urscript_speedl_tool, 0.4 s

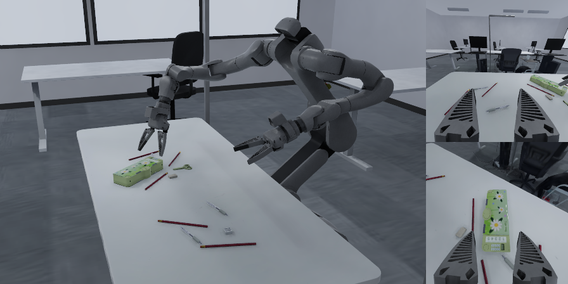R -298 757 1939, -26 88 -40, -84 0 54, 119. L 115 623 1563, -88 36 -32, -35 -2 94, 119. Camera 850, 0 34 94, 100 0 0

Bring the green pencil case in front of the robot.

speedl(in_tool([-0.058, -0.003, 0.095, 0.00, 0.00, 0.00]), a=5) # right
rq_move(3) # right
speedl(in_tool([0.000, 0.000, 0.000, 0.00, 0.00, 0.00]), a=5) # left
rq_move(2) # left
